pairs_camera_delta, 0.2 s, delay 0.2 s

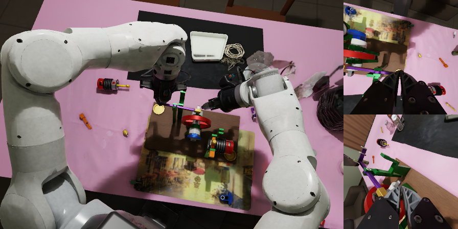R 125 -23 859, -64 19 74, 72 -17 67, 0. L -38 -44 813, -15 55 82, -99 -7 -13, 0. Camera 960, 0 -33 -95

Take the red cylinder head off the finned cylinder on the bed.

R: position x=+9 y=-3 z=-9 rotation rx=+0.0 ry=+0.2 rz=-0.1 | L: position x=-1 y=-4 z=-9 rotation rx=+0.0 ry=+0.0 rz=+0.1
